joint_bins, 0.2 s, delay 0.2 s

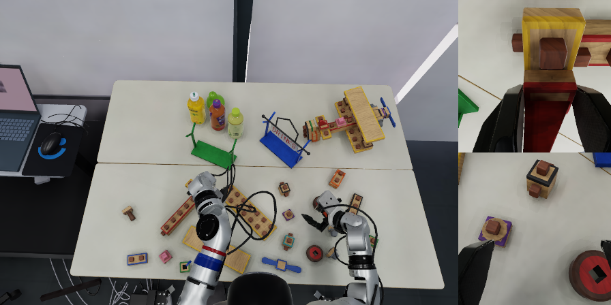R joints -26 -47 2 6 16 36 55, 326 -205 78, 54 53 -65, 70 -71 -1, 81. L joints -112 3 139 41 -99 -45 -35, 380 174 78, 21 24 -95, -77 64 -1, 31. Camera 41 49 1048, 44 2 -90, 2 -100 -2

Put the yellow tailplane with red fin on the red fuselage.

128 128 128 128 128 128 128 254 129 128 128 128 128 128 128 51
